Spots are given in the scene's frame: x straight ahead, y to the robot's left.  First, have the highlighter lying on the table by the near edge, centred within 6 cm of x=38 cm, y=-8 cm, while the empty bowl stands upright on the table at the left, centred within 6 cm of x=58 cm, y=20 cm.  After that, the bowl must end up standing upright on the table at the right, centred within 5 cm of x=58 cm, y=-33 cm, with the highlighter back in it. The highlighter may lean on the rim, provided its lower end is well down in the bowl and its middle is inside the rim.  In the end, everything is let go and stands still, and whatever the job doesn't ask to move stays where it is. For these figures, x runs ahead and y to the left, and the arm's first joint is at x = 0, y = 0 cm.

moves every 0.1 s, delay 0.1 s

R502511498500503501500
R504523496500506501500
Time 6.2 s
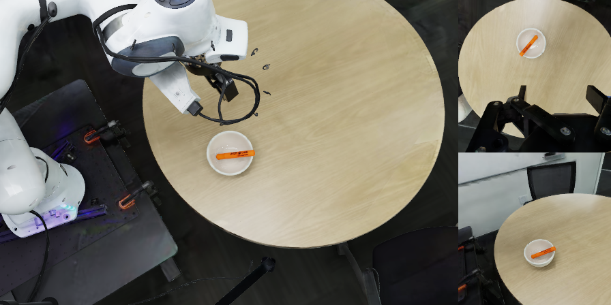C573 R491725359512599505435504576088e375642308

R506536494500510502489
R509546492500513502489
R509549491500514502492
R510550491500515501493
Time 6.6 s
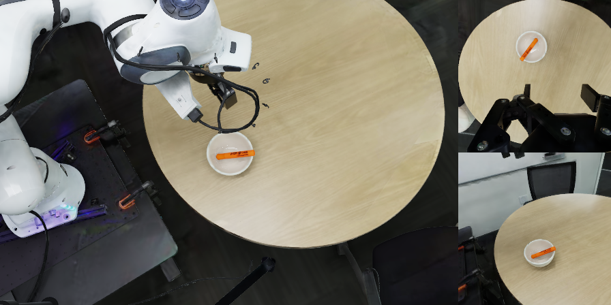C573 R492734358510599504442503581077e378642310

R510549491501515501493
R509549490501515501495
R507534492501511501500
R507534493501511501493
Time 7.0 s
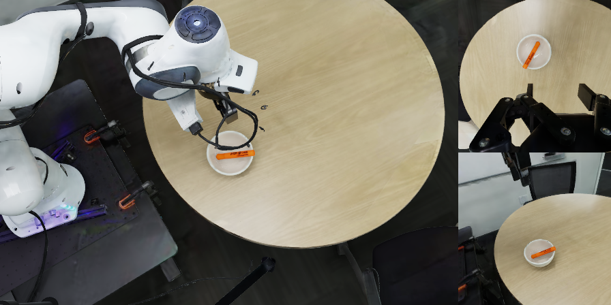C573 R495750355508600502454502589070e385641315

R508536494501513501493
R508543493501514501495
R506534494501511501500
R506536494501511502493
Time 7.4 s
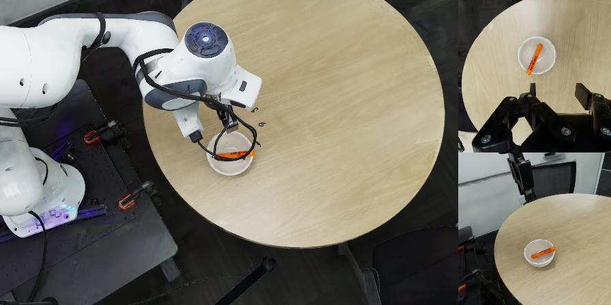C573 R497761354507600500464502593063e392641318

R508538493502513501493
R509543492502515501495
R507534493501511501500
R507536493501511502493
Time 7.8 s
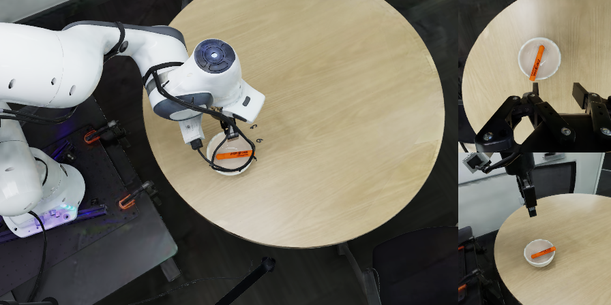C573 R498772352505600500475501597056e400642322

R508538494501512501493
R510543493501514501494
R508533494501511501500
R508534494501511501493
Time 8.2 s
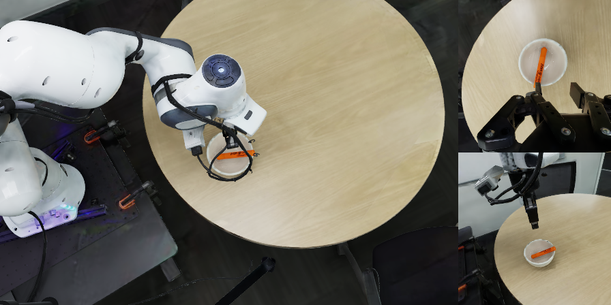C573 R499783350503600500485501599049e408644326

R509532495501511501493
R510531495500510501500
R511528495500509501500
R510523496500508501500
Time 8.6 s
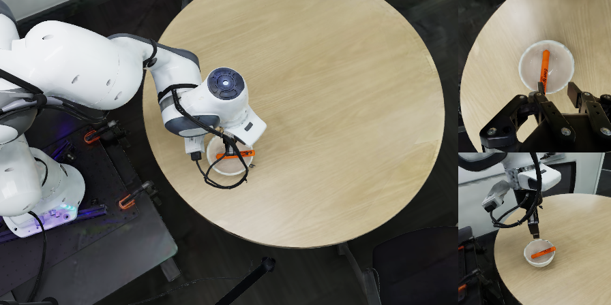C573 R500792349502600500493500600042e415647329

R510519497500508500500
R509515498500507500500
R507513499501506500500
R506511499501506500500
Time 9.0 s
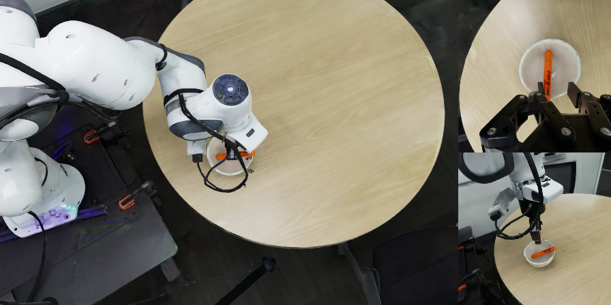C573 R501797348501600499499501600042e420649331

R506510499501506500500
R506510499500506500500
R506510499500505500500
R506507500501504500500
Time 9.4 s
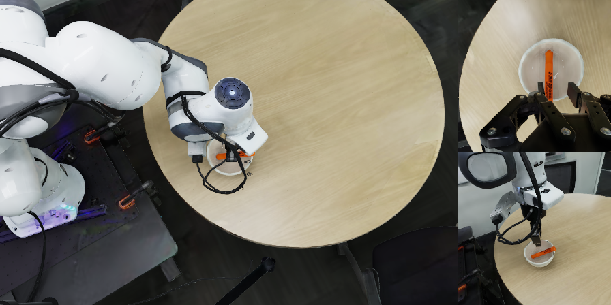C573 R501800348500600499503501600042e423651332

R506505500501503499500
R505502500
R504500500
R504500501
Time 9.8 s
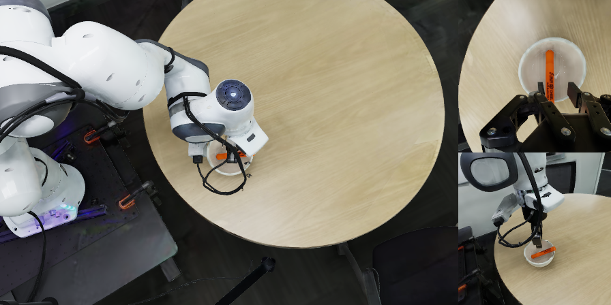C573 R502802348500600499504501600042e424651333

R504500501
R503500500
R502500500
hold
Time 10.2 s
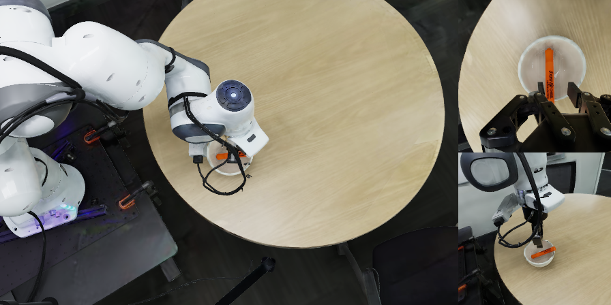C573 R502801348501600500505500600042e424651333

hold
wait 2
R500510501
R500519501
R499528500
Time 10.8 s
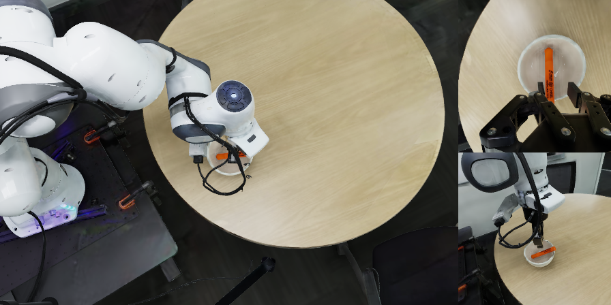C573 R502803348501600500506500600042e426652334

R499531499
R500529499
R502525499
R503516499
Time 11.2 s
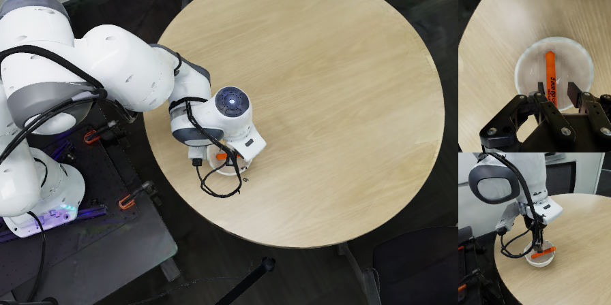C573 R502812348501600500507500600042e431656336

R503512499
R502509499
R501508500
R501509500
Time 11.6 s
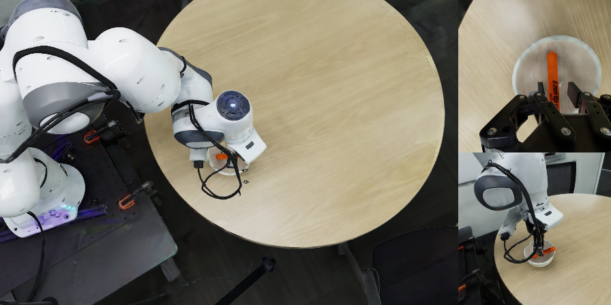C573 R502815348501600500507500600042e434659337

R501509500
R501510499
R501507499
R501505499
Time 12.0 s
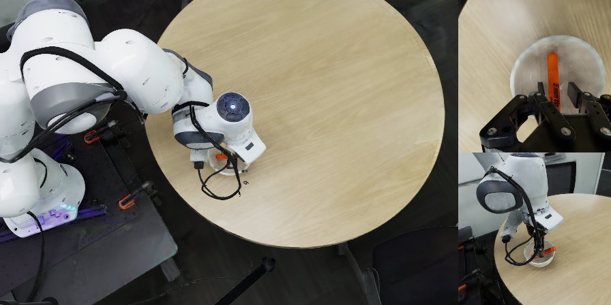C573 R502818348501600500507500600042e436660337

R501502499
hold
hold
hold
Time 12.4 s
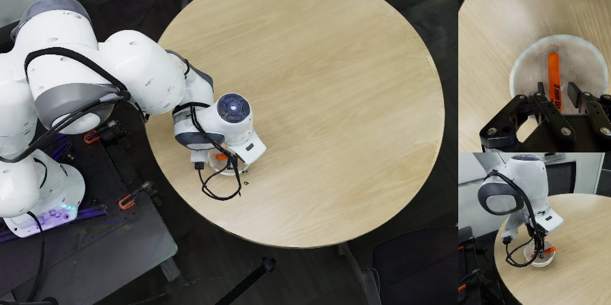C573 R502819348501600500507500600042e437661337

hold
hold
hold
hold
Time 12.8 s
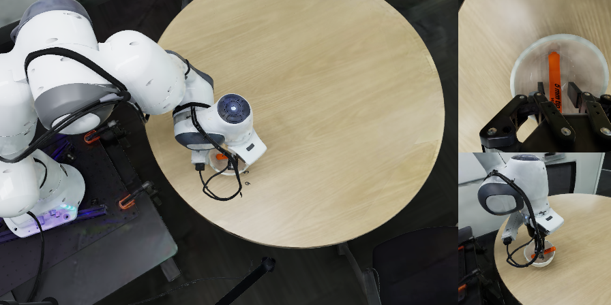C573 R502819348501600500505500600042e437661337

R499499500500500501460
R499499500500501501460
R499499500500501501462
R499499500500500501472
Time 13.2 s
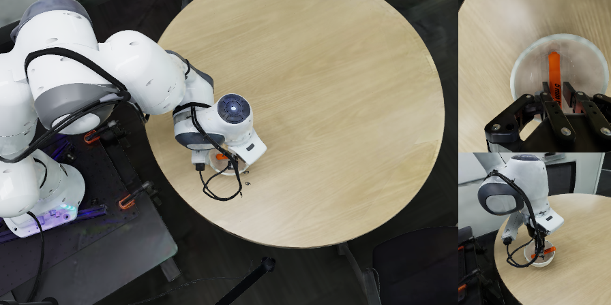C573 R503819348501600500505500600018e437661337

R499499500500500501482
R499499500500500501483
R499499500500500501483
hold
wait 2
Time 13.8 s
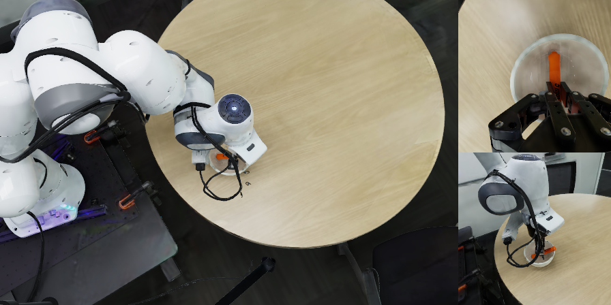C573 R502819348500600500505500600017e437661337

hold
R499489500
R499478500
R499460499
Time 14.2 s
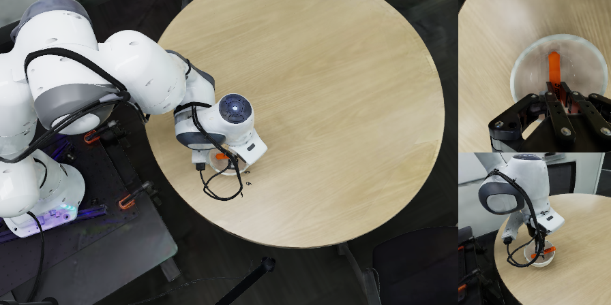C573 R502818348500600500505500600017e435659337

R499445498
R498443497
R495447497
R491465498
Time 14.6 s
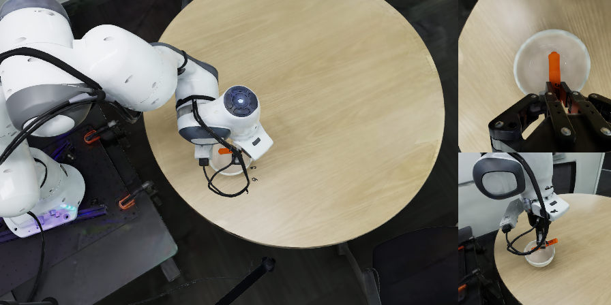C573 R505803349499600502504498600017e428654334

R489482497
R489494497
R491500496
R493501496497501499490
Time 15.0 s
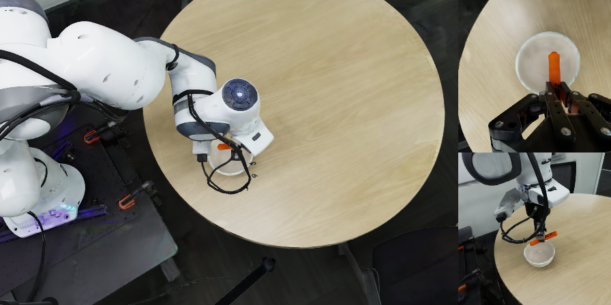C573 R504798349499600502504498600017e423651332

R494500496497501499490
R496499498
R498498499
hold
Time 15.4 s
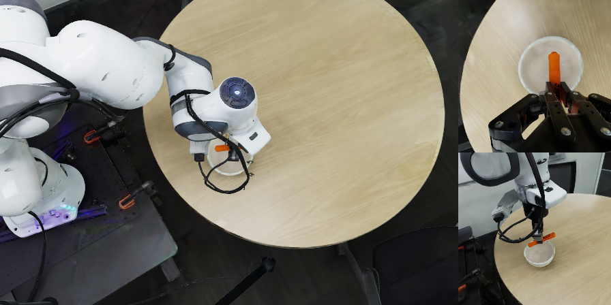C573 R502799348499600500505501600017e422650332

hold
hold
hold
hold
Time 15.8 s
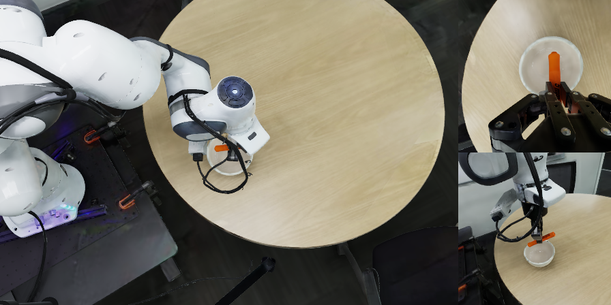C573 R502798348500600500505500600017e422650332

hold
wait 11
R491501504499494502490
R481501507497488504490
R471501510496481506490
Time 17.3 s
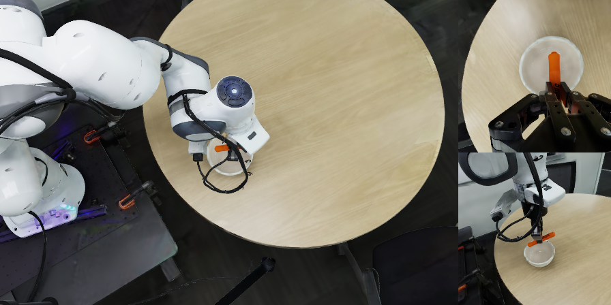C573 R501798348500600498502502600017e421650332

R464500512495478508490
R461497512495476509490
R461494511494475509490
R461492509494475509490
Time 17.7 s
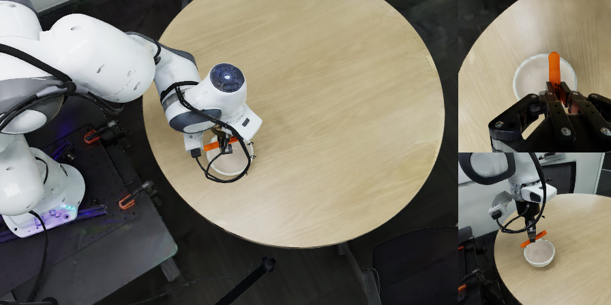C573 R492800352494599491479507597017e420649334

R461491508494475509490
R462492508495475509490
R463493507495475510490
R465495506494475510490
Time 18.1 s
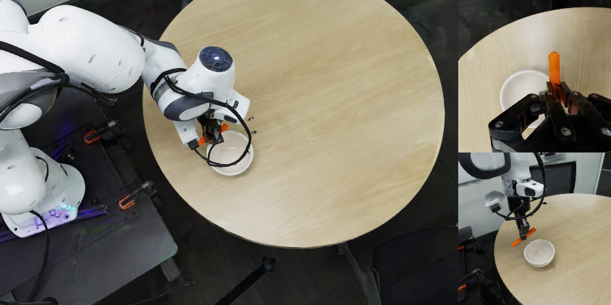C573 R482800355490598483455511589017e417648335

R468497505494475509490
R472500505494474509490
R475503504494474509490
R479508502493475509490
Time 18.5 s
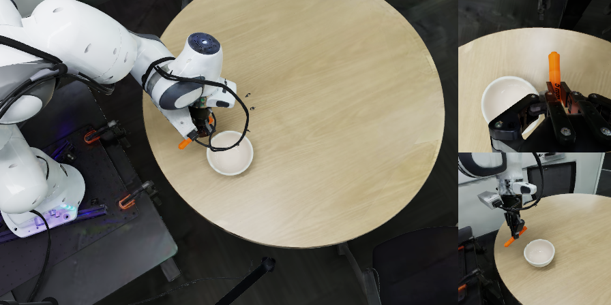C573 R474801358488596474433511573017e416648337

R482513501493475510490
R487520500493475510490
R490524500493475510490
R496528500492475510490
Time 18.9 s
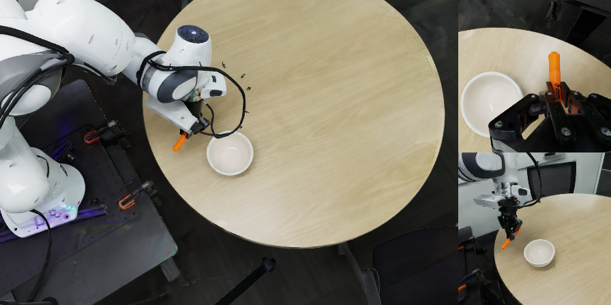C573 R468806358488593465416510554017e418650341

R501532501492475510490
R504534502492475509490
R506535502493477509490
R506528503494482507490
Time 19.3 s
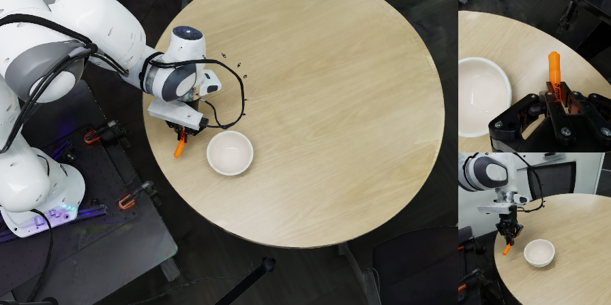C573 R467815357491589456405506531017e423655347

R507524503496485506490
R507521504497488505490
R506518504497489504490
R506515504498491504490
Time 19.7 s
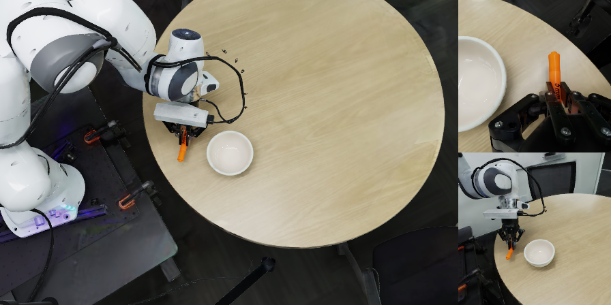C573 R467821357493587451402502518017e428660352

R505513504499494503490
R505512504499496502490
R505512504
R505510504
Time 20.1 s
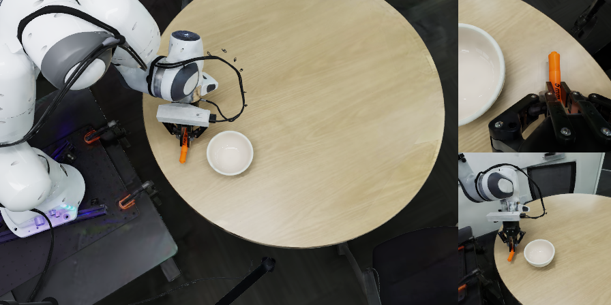C573 R467824357493586450401501514017e430663355

R505509503
R505508503
R505506503
R505504503
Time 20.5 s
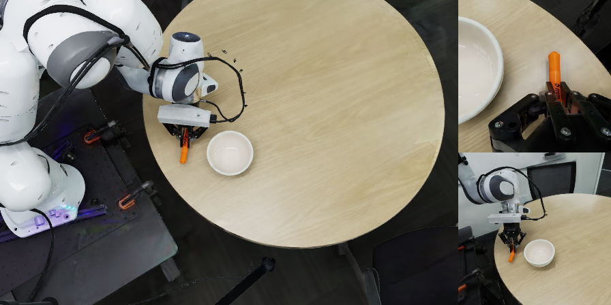C573 R467826358493586450401500513017e431665356

R505503503
R505502502
R504502502
R502502501
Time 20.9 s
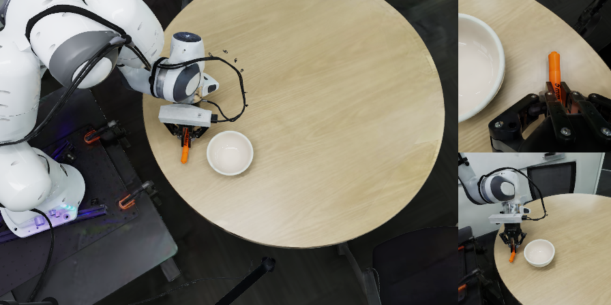C573 R468827358494586450401500513017e432665356

hold
hold
hold
hold
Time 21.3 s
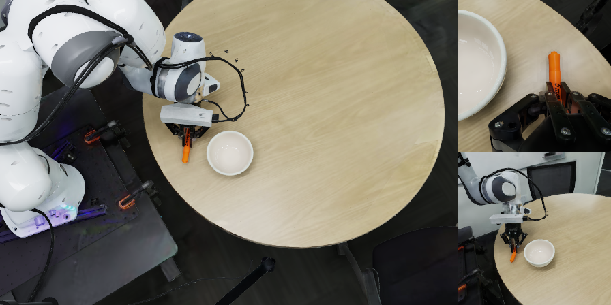C573 R469827358494586450401500513017e432666356

hold
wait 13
R500499499500500500521
R500499500500500500521
R500499500500500500521
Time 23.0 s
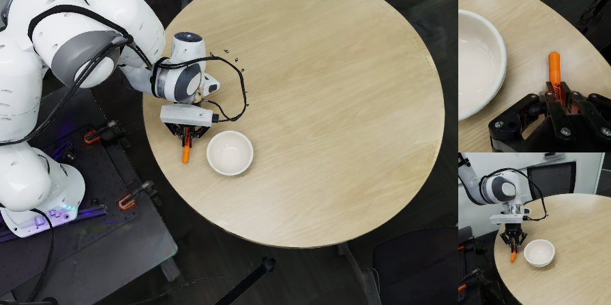C573 R469827358494586449401500512026e432666356

R500499500500500500512
hold
hold
hold
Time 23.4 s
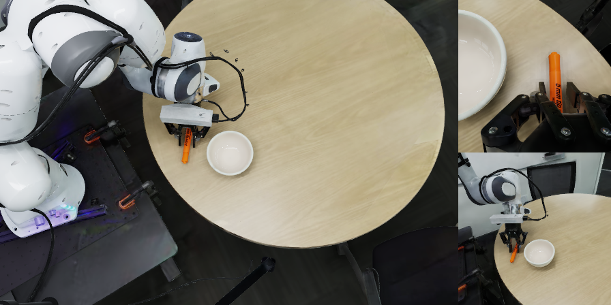C573 R469827358494586449401500512038e431665356

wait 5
R501489506502501499500
R501480511503502498500
R502467519508506494500
R501457524512509491500
R500454522516511488500
